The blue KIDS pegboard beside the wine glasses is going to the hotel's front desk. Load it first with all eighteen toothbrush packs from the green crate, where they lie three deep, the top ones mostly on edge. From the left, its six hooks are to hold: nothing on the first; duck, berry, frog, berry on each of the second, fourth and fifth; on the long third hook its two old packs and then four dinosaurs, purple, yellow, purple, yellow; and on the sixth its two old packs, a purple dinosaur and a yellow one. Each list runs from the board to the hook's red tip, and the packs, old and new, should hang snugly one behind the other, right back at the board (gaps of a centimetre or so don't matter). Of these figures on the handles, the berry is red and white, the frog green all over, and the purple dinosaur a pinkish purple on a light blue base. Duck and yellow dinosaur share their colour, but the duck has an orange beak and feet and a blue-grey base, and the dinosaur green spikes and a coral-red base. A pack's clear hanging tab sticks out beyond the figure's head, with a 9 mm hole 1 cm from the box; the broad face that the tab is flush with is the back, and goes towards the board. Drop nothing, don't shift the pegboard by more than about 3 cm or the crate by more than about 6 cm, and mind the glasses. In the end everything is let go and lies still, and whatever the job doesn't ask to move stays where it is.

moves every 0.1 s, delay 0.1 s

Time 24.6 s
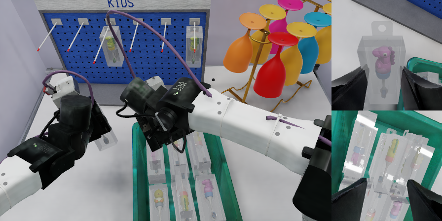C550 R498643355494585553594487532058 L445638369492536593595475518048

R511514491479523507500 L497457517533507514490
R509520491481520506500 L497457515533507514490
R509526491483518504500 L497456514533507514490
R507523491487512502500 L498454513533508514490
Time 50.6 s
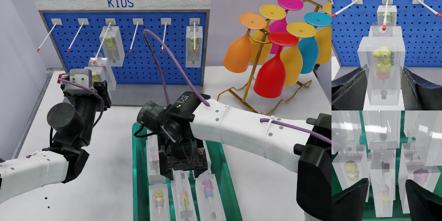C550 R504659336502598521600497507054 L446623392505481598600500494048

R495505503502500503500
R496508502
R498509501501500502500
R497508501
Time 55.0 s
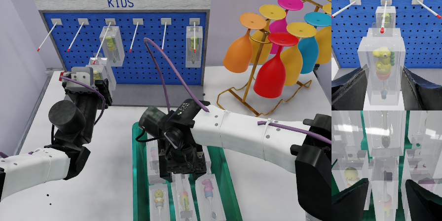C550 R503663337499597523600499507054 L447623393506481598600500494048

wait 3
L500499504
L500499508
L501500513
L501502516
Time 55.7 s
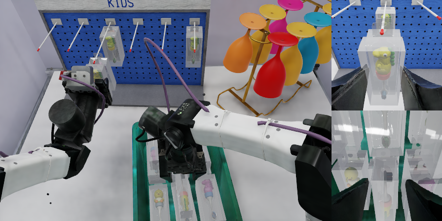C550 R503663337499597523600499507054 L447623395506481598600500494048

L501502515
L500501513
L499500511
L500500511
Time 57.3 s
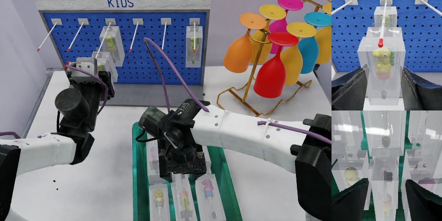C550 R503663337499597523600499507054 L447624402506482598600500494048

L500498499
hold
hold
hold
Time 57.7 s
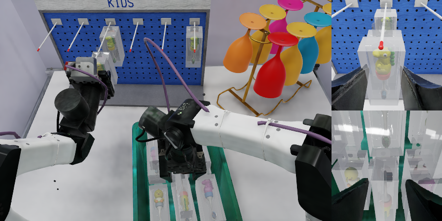C550 R503663337499597523600499507054 L447623402506481598600500494048

hold
R500500500499500499462 L500501500499500500521
R500500499499500499462 L500501500499500500521
R500501500499500499472 L500500500499500500518
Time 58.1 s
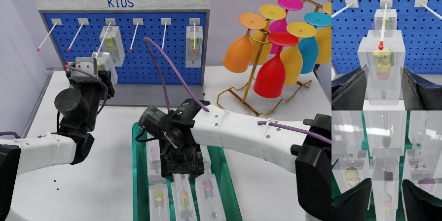C550 R502662337498597524600500507030 L447623402506481598600500494067

R501503499499500499487
R502504499499500499487
R501503499499500499487
R501502499
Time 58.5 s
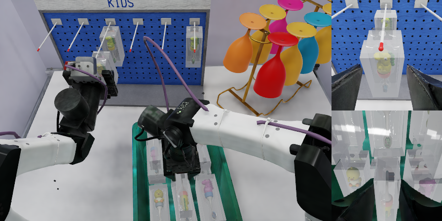C550 R503663337499597523600499507030 L447623403506481598600500494068

R501502499 L499503487
L499503474
R503492498499500499490 L498503461
R506483497498500497490 L498509454
R506471498 L506517455493499501500
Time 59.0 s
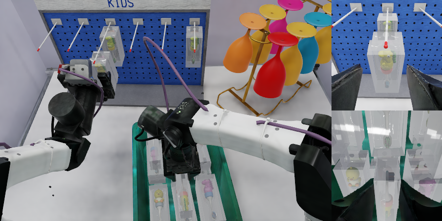C550 R503662337500598522600498507030 L445619394506477597600499494068

R504462500500500498490 L513523458489499501500
R508458503503498500490 L522529463481498501500
R514458505506497500490 L526535466476496502500
R517467505506497499490 L520539475476495503500
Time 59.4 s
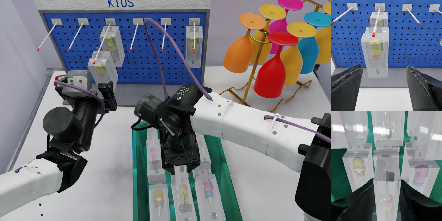C550 R503651337500598522600498509030 L454619381509486599599496490068

R526464509510496500490 L519538479475494504500
R534459513514496502490 L517532481475493503500
R538458515516496503490 L518526479477493502500
R545461516518495502490 L522523476477494502500
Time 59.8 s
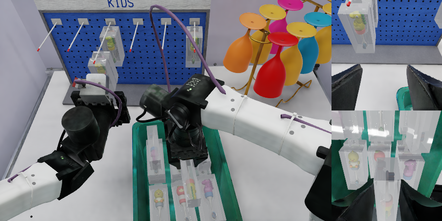C550 R509643339497596528599499512030 L462624376508504600600496492068

R547469516518494500490 L519526475477493502500
R547475517518494499490 L518528475476493503500
R545478520520494500490 L519531474476493504500
R544479521521494502490 L520535474475493505500
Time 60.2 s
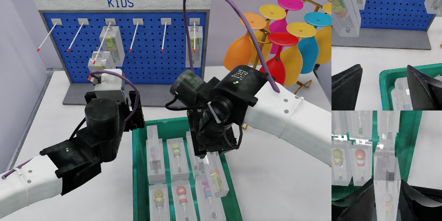C550 R524635340495591541598498517030 L472626368508523597600492494068

R544481522522494503490 L519535473476494506500
R544484522522495503490 L518533472476494506500
R543486523523496503490 L517530471477494506500
R541489523522496504490 L516529471477494506500
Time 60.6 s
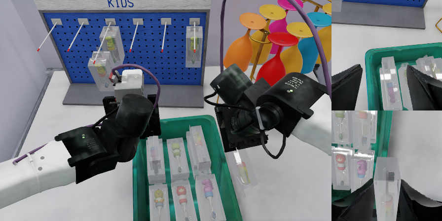C550 R538632342492585552598497519030 L480629363507541591600492496068

R540489522522498504490 L517528470478494506500
R539487522522498505490 L516529469478494507500
R536486521522498506490 L517528469478495507500
R536482520521500506490 L518527468477496506500
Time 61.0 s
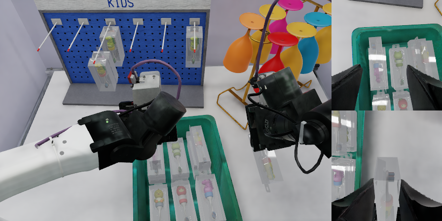C550 R553632344492576564599496516030 L489633356504557582600492501068

R535478519521501506490 L518527467477497506500
R533476518520501505490 L517526467477497506500
R532473516520502504490 L518525466477498506500
R532470515519502504490 L518525465477498507500
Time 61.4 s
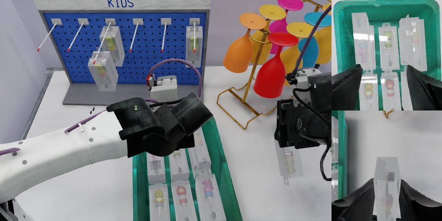C550 R567627346495566575600499508030 L498636349503571570600491504068

R531467514519503503490 L518524465478498507500
R520473513516500502490 L520525463476498507500
R506479512513497501490 L522525461475498507500
R497483512511495500490 L516523465478499507500
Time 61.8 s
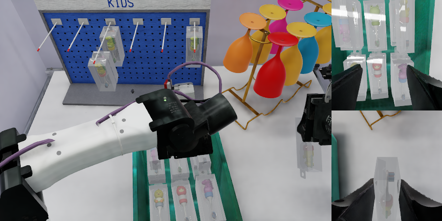C550 R576623347498560580600501502030 L509640341503585553599491508068

R496484511510496500490 L514523465479499508500
R497485511509497499490 L510522466480499508500
R498485511509498499490 L511519469481499508500
R499486510508499499490 L508519472484500508500
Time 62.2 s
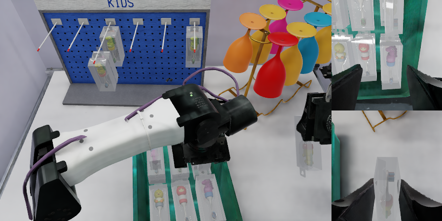C550 R575622347496558581600501504030 L516642335503592540599492510068

R500488509507499500490 L502521475486500509500
R500491506505500500490 L498521478489501509500
R500495504503500500490 L497520481491501508500
R500498501 L497519483492501508500
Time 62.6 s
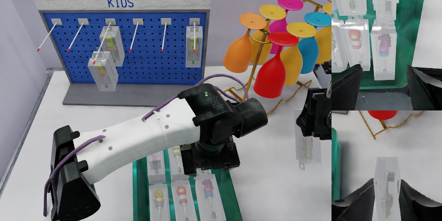C550 R575619350495553585600501505030 L519645331502595530599494512068

L498517485493501507500
L498517486494501507500
R501502499 L498518486494501507500
R501502499 L496517487495501508500
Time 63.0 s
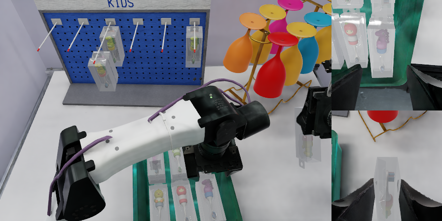C550 R575619350495553585600501505030 L520647329502597526599495512068

R501502499 L495515488496502508500
R500502499 L494513490497502508500
L492511491497502508500
L492511492498502507500
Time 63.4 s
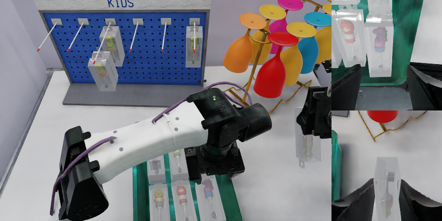C550 R575619350495553585600501505030 L522648328502597524599494512068

L492512492498502508500
L492511492498501507500
L492510494498501507500
L494506498499500504500
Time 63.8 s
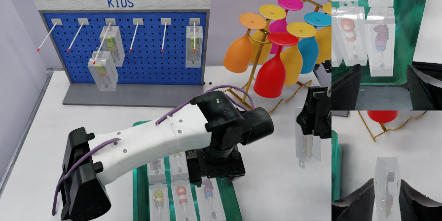C550 R575619350495553585600501505030 L521650326498597523599499511068

L495502501
L497500502
L498500502
L498500502
L498500502
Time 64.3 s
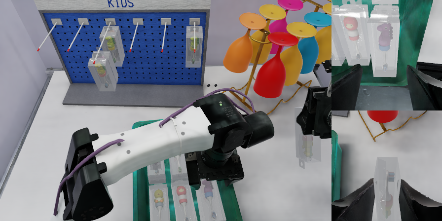C550 R575619350495553585600501505030 L520651326496598522599501511068

L499499502
L500498501
L501497501
L501497501
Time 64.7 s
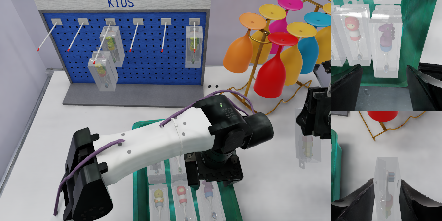C550 R575619350495553585600501505030 L519652326495597522599502511068

L501497501
L500497501
L500502502
L500507504
L500510504
L503505505
L504502506502501497500
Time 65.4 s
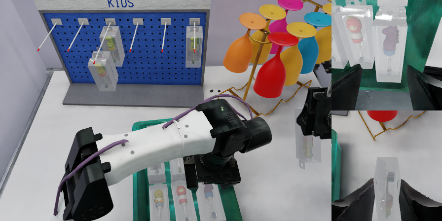C550 R575619350495553585600501505030 L518656326493597521599505511068

L505500506502501496500
L503503505501501497500
L503504505501501497500
L503503505501501497500
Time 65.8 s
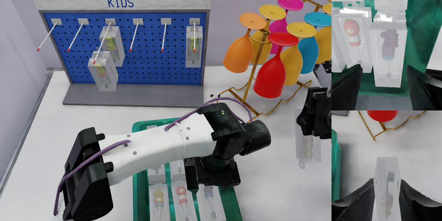C550 R575619350495553585600501505030 L519658326493597521599505511068

L503500505501501496500
L503496505501501496500
L503494504501501496500
L503492504501501496500
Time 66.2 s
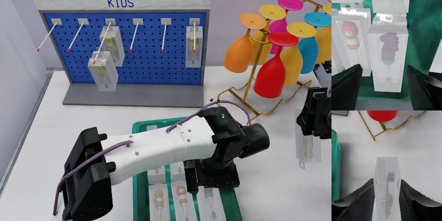C550 R575619350495553585600501505030 L519660326493597522599505511068

L502493504501501497500
L502493504501501497500
L501494504
L501496503
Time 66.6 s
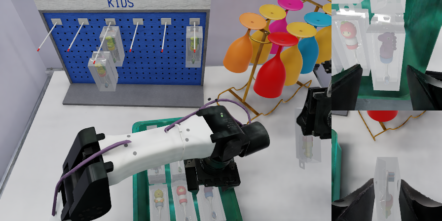C550 R575619350495553585600501505030 L519658327495597522599502511068

L500499501
L500501500
L500502499
hold
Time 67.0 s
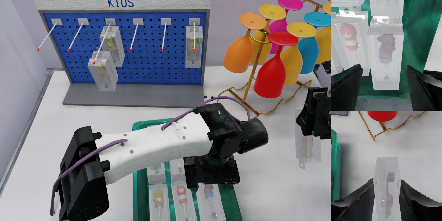C550 R575619350495553585600501505030 L519658327496597523599501510068

hold
L502503500
L503506500
L503511500
L502516500
L501519500
L502518500
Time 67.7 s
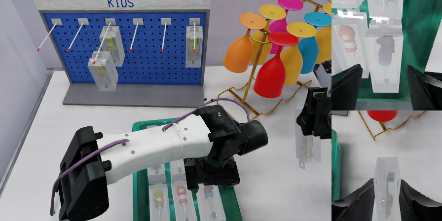C550 R575619350495553585600501505030 L519661327496597523599502510068

L504514500
L503512500
L502512500
L501512499
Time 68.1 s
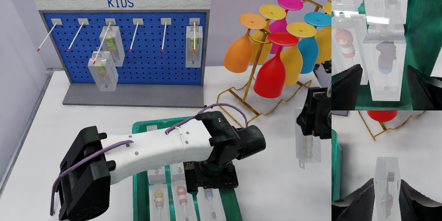C550 R575619350495553585600501505030 L519665327496597523599502510068

L502510499
L502506500
L503502500
L503500500
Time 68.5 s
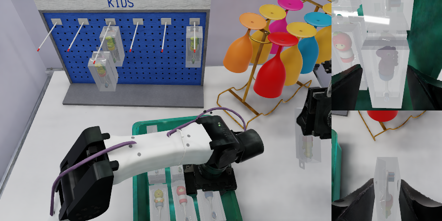C550 R575619350495553585600501505030 L519667327496597523599502510068

hold
hold
hold
L501500499500500500468
L501500499500500500468
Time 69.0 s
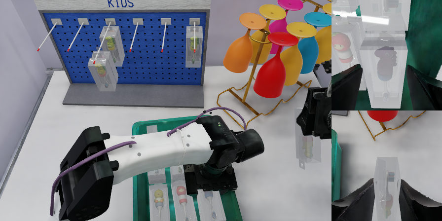C550 R575619350495553585600501505030 L519667327496597523599502510060

L501500499500500500476
L501500499500500500488
L500500499500500500488
L500500499500500500489
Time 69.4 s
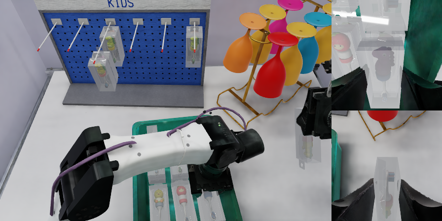C550 R575619350495553585600501505030 L519667327496597523599502510048

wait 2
L497490498499500501490
L494481496498500503490
L495467497499500502490
L497456498500501501490
L490452503503504500490
L481452508506506500490
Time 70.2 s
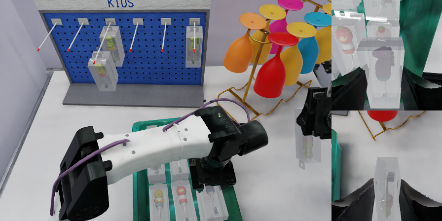C550 R575619350495553585600501505030 L520655328499597524600499509048

L462454515510510501490
L449450525515512499490
L444457531518511499490
L447467534519510499490
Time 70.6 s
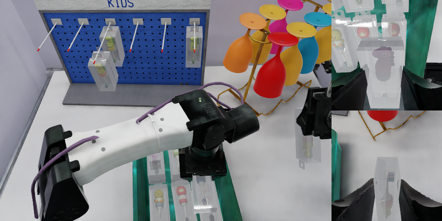C550 R575619350495553585600501505030 L508643331503595531600497501048

L459478535519510499490
L477491528515508500490
L478494530516507500490
L476493532518507499490
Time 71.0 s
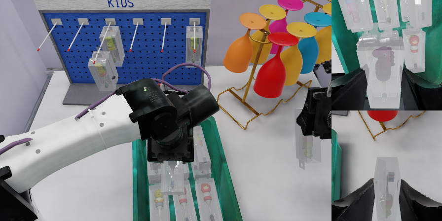C550 R575619350495553585600501505030 L497637337508590543600495493048

L469492535519506498490
L466487539522505496490
L468485542525504495490
L474488539524504496490
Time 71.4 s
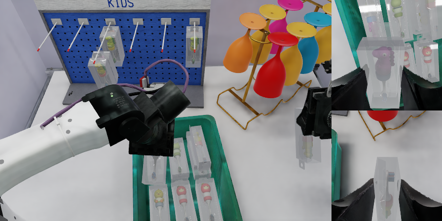C550 R575619350495553585600501505030 L485636344513582555599493487048

L475490540525503497490
L475489543527502497490
L480491538523501497490
L478487539526500497490
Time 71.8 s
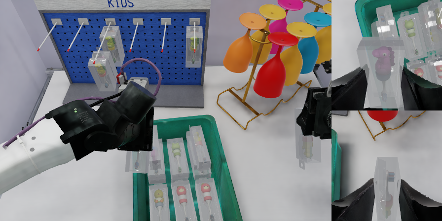C550 R575619350495553585600501505030 L474637352516571569599493484047

L478483542529500496490
L484486535524500497490
L482482536526498497490
L484477537528498496490
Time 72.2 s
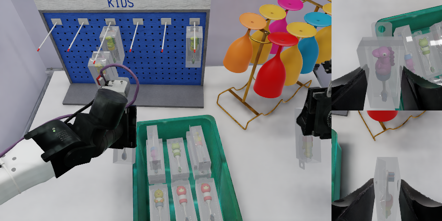C550 R575619350495553585600501505030 L467636359517557581598494483047

L477479538531497497490
L472477538533496497490
L476470538536497497490
L479465537537497497490
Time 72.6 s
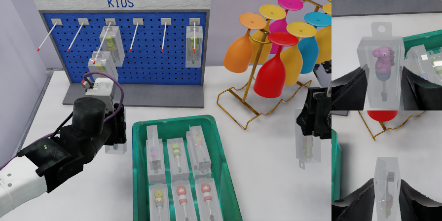C550 R575619350495553585600501505030 L457637368513534593599497487047

L480462535538497497490
L481458533538498497490
L482456531538498498490
L482457529538498499490
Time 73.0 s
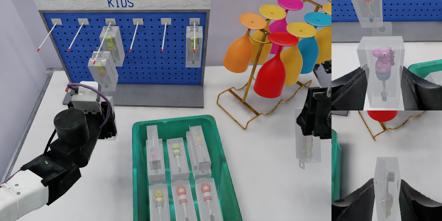C550 R575619350495553585600501505030 L449633376508508599600499492047

L487461527534499500490
L490463524530500500490
L494463520526501499490
L498466516521502499490
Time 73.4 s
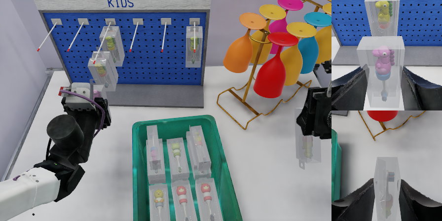C550 R575619350495553584600501505030 L446630384505490599600500495047

L501473513516503499490
L502478512512503500490
L503481513509502500490
L502481514509502500490
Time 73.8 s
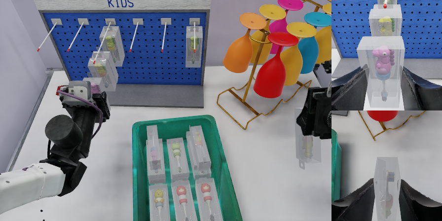C550 R575619350495553584600501505030 L445628386506484599600500494047

L503479515509502500490
L502478515509502499490
L502478512509502499490
L503478509508502499490
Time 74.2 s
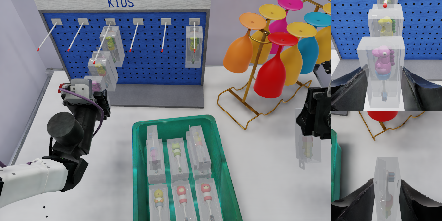C550 R575619350495553584600501505030 L445628389506483598600501494047

L503479507508502499490
L503480507508501499490
L503481506508501499490
L503481506508501499490
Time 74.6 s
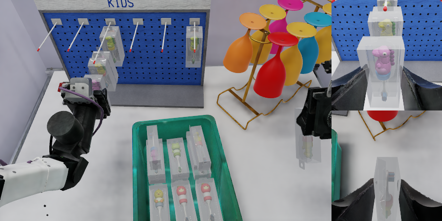C550 R575619350495553584600501505030 L446627390506482598600500494047

L502482505507501500490
L501486503505501500490
L500492501503501500490
hold
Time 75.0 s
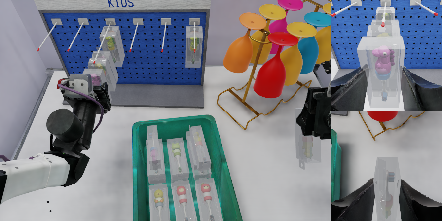C550 R575619350495553584600501505030 L446622391507476597600500493047

L500502500
L500504500
L500504500
L500504500
L500504500
L500504500
L500504500
L500504500
L500504500
L500504503
L501505505
L501504505
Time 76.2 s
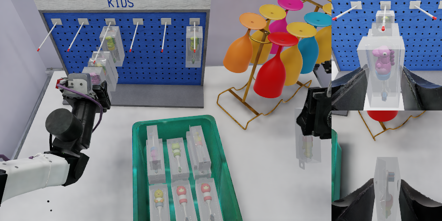C550 R575619350495553584600501505030 L446624391507477597600500493047

L500500504
L500495502
L500493501
L500493501
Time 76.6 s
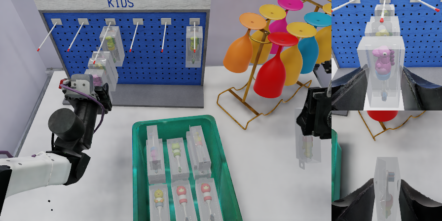C550 R575619350495553584600501505030 L446625392507478597600501493047

L500493501
L500493501
L499495501
L499497500
hold
